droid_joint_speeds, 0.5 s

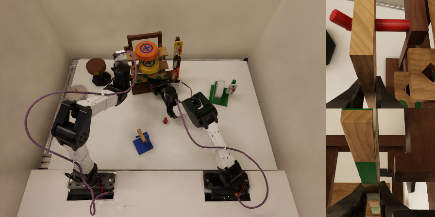R joints 33 147 82 66 7 90, 535 57 86, 90 44 2, 1 2 -100, 10. L joints -22 104 67 20 -33 -11, 509 191 190, 95 20 -26, 21 -98 1, 10. Camera -166 -8 964, 50 -1 -86, 0 -100 1

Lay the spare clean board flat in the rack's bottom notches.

[0.00, 0.00, 0.00, 0.00, 0.00, 0.00, 1.00, 0.00, 0.00, 0.00, 0.00, 0.00, 0.00, 1.00]
